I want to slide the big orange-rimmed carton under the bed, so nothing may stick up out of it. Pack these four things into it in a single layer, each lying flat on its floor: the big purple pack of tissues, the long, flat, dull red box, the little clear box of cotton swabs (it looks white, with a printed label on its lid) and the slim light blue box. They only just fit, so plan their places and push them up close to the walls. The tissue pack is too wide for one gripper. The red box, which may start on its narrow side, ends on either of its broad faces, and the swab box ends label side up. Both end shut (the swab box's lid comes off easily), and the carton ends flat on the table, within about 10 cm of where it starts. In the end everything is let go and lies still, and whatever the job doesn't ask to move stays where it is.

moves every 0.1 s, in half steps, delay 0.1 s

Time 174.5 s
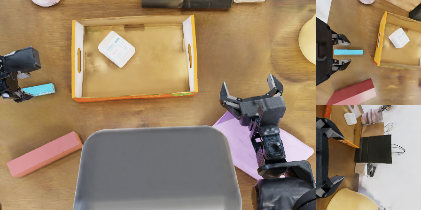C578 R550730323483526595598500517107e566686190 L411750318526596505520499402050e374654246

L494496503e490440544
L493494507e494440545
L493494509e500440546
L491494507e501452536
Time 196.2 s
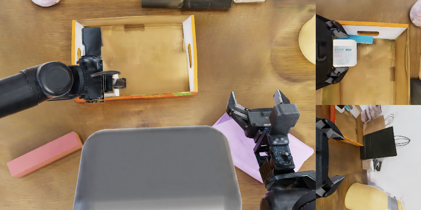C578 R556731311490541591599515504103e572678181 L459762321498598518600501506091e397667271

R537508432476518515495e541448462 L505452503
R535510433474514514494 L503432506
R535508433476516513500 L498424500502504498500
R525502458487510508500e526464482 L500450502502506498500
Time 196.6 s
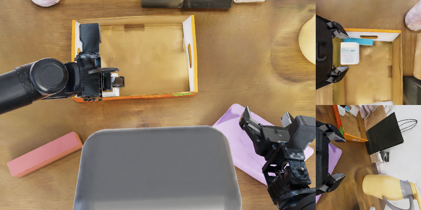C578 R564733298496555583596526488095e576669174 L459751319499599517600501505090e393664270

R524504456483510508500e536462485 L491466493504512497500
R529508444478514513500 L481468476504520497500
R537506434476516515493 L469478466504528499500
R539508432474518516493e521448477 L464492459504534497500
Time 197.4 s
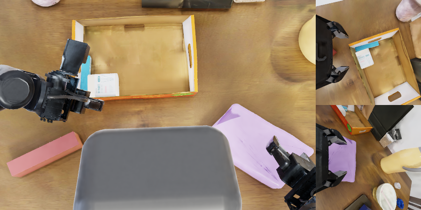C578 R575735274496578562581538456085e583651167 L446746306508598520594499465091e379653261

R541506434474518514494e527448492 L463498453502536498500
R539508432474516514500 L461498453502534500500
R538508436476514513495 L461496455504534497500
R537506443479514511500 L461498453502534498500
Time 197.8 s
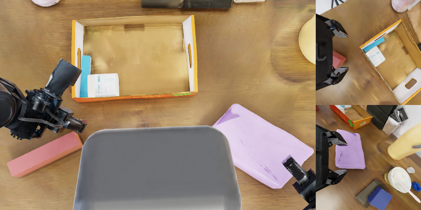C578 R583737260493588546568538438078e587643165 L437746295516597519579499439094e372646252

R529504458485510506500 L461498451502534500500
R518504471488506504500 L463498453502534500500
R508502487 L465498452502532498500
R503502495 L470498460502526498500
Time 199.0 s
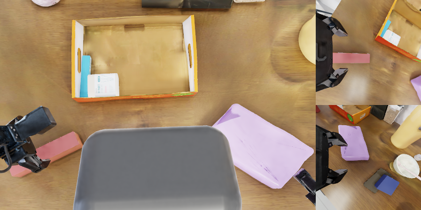C578 R586737255492591540565535433077e589638165 L423746279523596513548501413099e366634235

L496498488502508498500
L496500488500506498500
L501500492
hold
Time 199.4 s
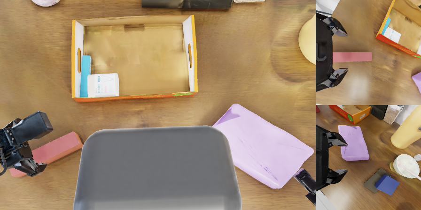C578 R586737255492591540565535433077e589638165 L422746278525596513545500410099e365633233

hold
hold
L502508500
L502518500
L502538500
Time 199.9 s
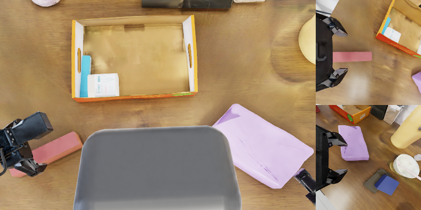C578 R586737255492591540565536433077e589638165 L422748277525596513545500410099e366635234

L502552502
L497550505
L493542511
L487524524
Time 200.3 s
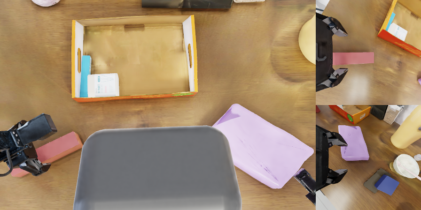C578 R586737255492591540565536433077e589638165 L421757279525596513545500411099e367639238

L484510532
L482500543
L482496549
L490496534
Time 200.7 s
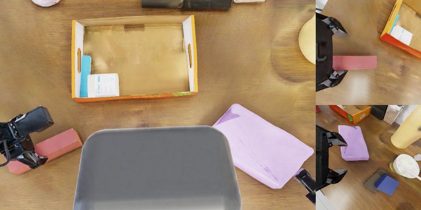C578 R586737255492591540565536433077e589638165 L418759284525596511544499410099e368640240

L492498529
L490498530
L488496534
L493496525
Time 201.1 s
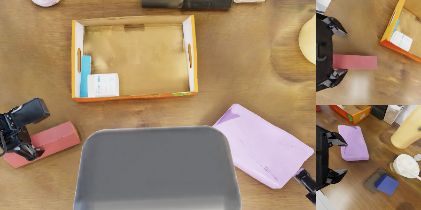C578 R586737255492591541565536433077e589638165 L416759289525596512545499410100e368641242

L497496521
L497494521
L495492523
L495492521
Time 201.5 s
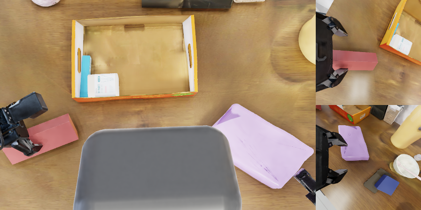C578 R586737255492591541565536433077e589638165 L414758291525596512545499410100e368641242

L498490516
L500488514
L499490510
L501494508
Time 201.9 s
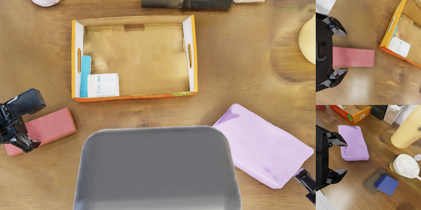C578 R586737255492591541565536433077e589638165 L414757293525596512545500410100e368640242

L501496506
L503496506
L503496506
L501496506
L501496506
L501496506
L501496506
L501496506
L501498506
hold
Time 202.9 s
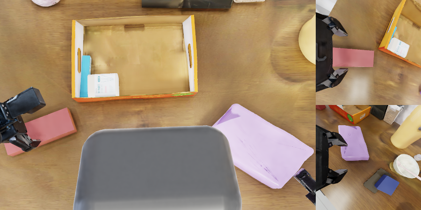C578 R586737255492591541565536433077e589638165 L414757293525596512544500410100e368640242

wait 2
L505500495500504502500
L511500488500508502500
L520508481500510500500
L521518475498512500500
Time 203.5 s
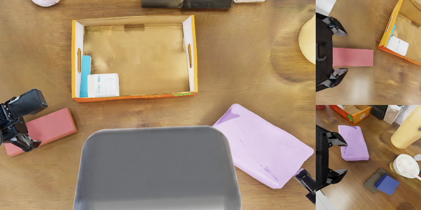C578 R586737255492591541565536433077e589638165 L415757293524596512541501409100e368641243

L517528477498508498500
L510534484
L501528490
L501518492
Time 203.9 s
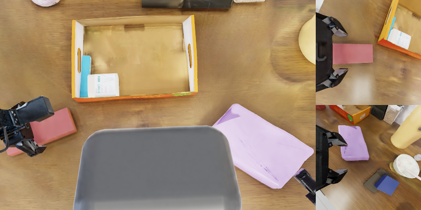C578 R586737255492591541565536433077e589638165 L418762290525596511537501407100e369643244

L501508494498502500460
L499504494498502500460
L499504496500500500464
L499504496500500500484
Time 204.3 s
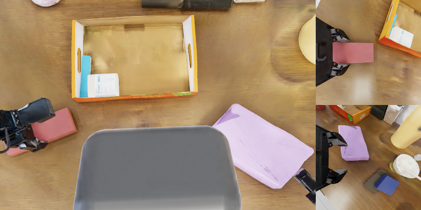C578 R586737255492591541565536433077e589638165 L418763290525596510537500407065e369644245

L499502496500500500490
L499502496500500500490
L499504496500500500490
L499496496
L499486496
L502464498
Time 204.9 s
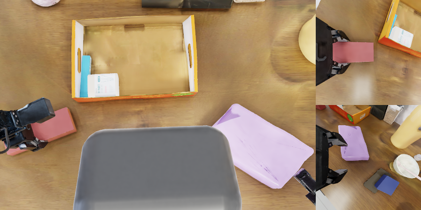C578 R586737255492591541565536433077e589638165 L418762289525596510537500407065e369642243

L502444500500502500490
L507426507502504500490
L509416509502506500490
L531426520502508500490
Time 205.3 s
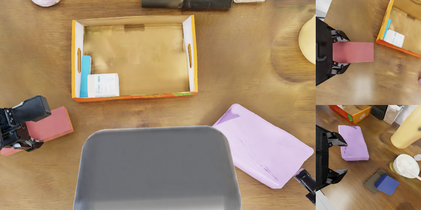C578 R586737255492591541565536433077e589638165 L418748289525596508534499406065e367638241

L548444530502510500490
L565468533502510498490
L567486535502508498490
L567494533502508498490
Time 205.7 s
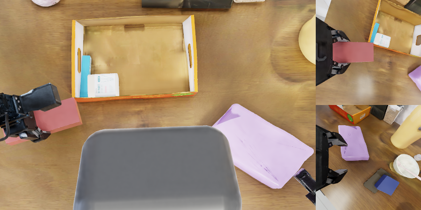C578 R586737255492591541565536433077e589638165 L429741294525596507529499404065e369638246

L565498533502508500490
L567500533502508500490
L569498535502508498490
L567498535500506498490
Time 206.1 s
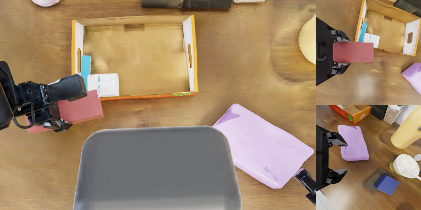C578 R586737255492591541565536433077e589638165 L442741301526596506523500403065e375644258

L567500535500506500490
L567500535502508500490
L569500535502508500490
L567500533502506500490
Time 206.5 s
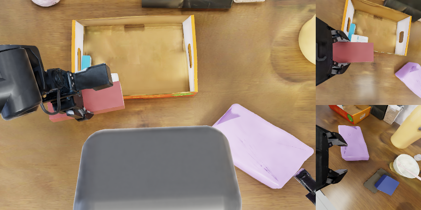C578 R586737255492591541565536433077e589638165 L456742307526596505519500402065e383649269

L569498533502506498490
L567500533500506498490
L567500533500506500490
L567498533500506500490
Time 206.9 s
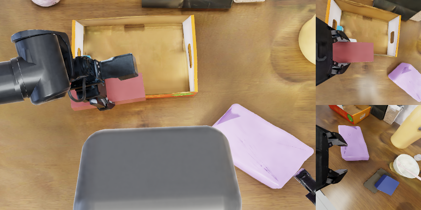C578 R586737255492591541565536433077e589638165 L469742314526596504514500401065e394653279

L569498533500508500490
L567500533500508500490
L561500530500506500490
L537502519
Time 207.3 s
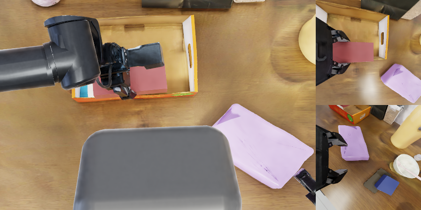C578 R586737255492591541565536433077e589638165 L483742320527596502510499400065e405655286

L530502516502504500490
L530502516
L534500513
L526500513500504500490
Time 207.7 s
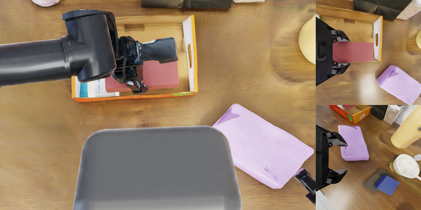C578 R586737255492591541565536433077e589638165 L489742323527596502508500400065e411655289

L521500509
L515500508
L508502503
L509502505
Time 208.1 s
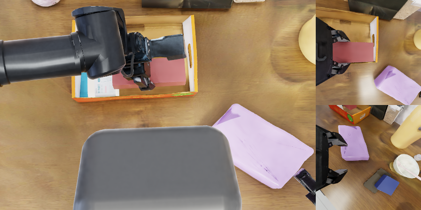C578 R586737255492591541565536433077e589638165 L492742325527596502506500400065e415655291

L511502507
L515500506500502500490
L513500506
L508500503
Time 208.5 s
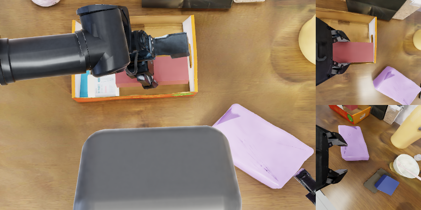C578 R586737255492591541565536433077e589638165 L494742326527596502506500400065e417655292

hold
hold
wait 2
L502508502
L502516502
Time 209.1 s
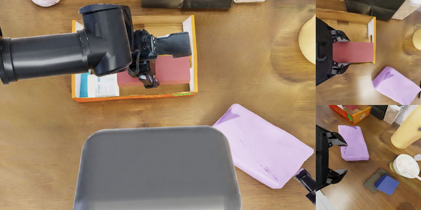C578 R586737255492591541565536433077e589638165 L495742327527596502506500400065e418656292

L502534498
L503550495
L501558494
L499560494
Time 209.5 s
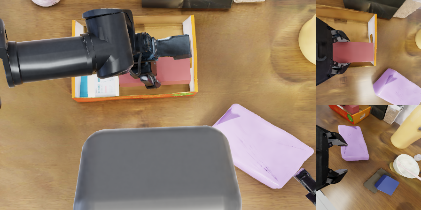C578 R586737255492591541565536433077e589638165 L496750327527596502506501400065e420659291

L497556492
L497550492
L499538494
L499530494
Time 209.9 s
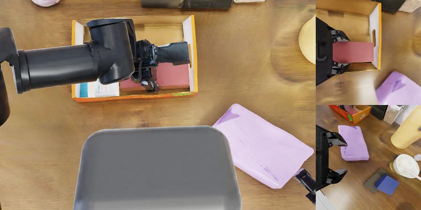C578 R586737255492591541565536433077e589638165 L495759327527596502506501400065e423662290

L501522494
L501516494
L501508496498502500508
L500504498
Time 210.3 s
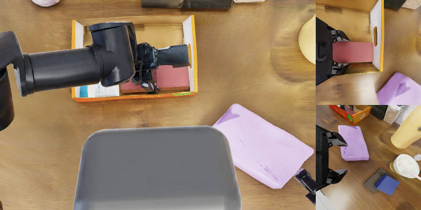C578 R586737255492591541565536433077e589638165 L496762327527596502505500400065e424664289

L498504498500500500514
L498504500500500500511
L498500500496500501509
L498498498490500499500
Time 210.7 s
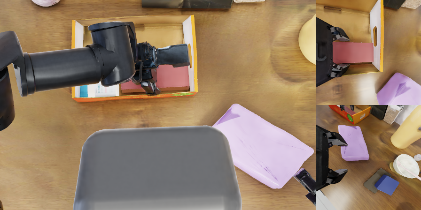C578 R586737255492591541565536433077e589638165 L495762327527596499505498400076e426663290

L500492500480500499500
L500488500472500500500
L499486504474498500500
L498488502476498499500
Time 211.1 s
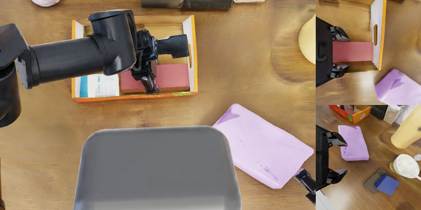C578 R586737255492591541565536433077e589638165 L496760326528594483505481402077e429662292

L497492494486500500493
L499496490496500501493
L498500488498500500495
L498500488498500500491
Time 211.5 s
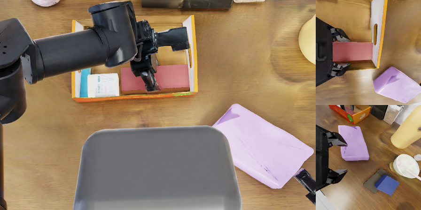C578 R586737255492591541565536433077e589638165 L496759325528593477505475403071e430661292

L498500486498500500492
L498500488500500500495
L499500490e489510491
L500500488e491510491
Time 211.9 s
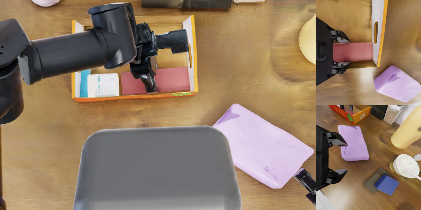C578 R586737255492591541565536433077e589638165 L495758324527594478505475403064e429661292

L502500488
L499502492
L499502496
L499502496
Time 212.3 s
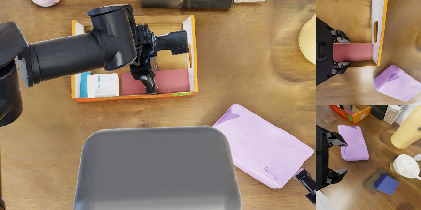C578 R586737255492591541565536433077e589638165 L495758323528593477505475403064e428661292

L499502496
L499502496
L501502496
L501502496
L499502496
L499502496
L499502496
L499502496
L499502496
R500502500 L500496498
R498502502 L500492500
R496504503 L501470504
R497504505 L501452508
R495506507 L515442508501494496500
